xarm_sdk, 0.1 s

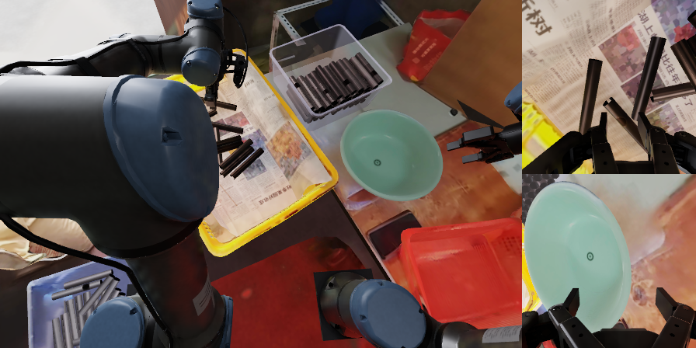R 364 -584 137, 13 52 -85, -20 -82 -53, 88. L 614 100 85, -2 8 -100, -99 10 2, 38. Camera 79 0 752, 38 -5 -92, -6 -100 3
right.set_servo_cartesian([364.1, -583.9, 136.9, -147.8, -0.1, -13.7])
right.set_gripper_position(850)
left.set_servo_cartesian([613.6, 100.5, 84.8, 178.6, 4.3, -96.0])
left.set_gripper_position(367)

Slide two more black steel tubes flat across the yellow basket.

right.set_servo_cartesian([364.0, -583.9, 136.7, -147.9, -0.1, -13.6])
left.set_servo_cartesian([561.0, 89.1, 84.8, 179.4, 9.2, -84.8])
left.set_gripper_position(373)
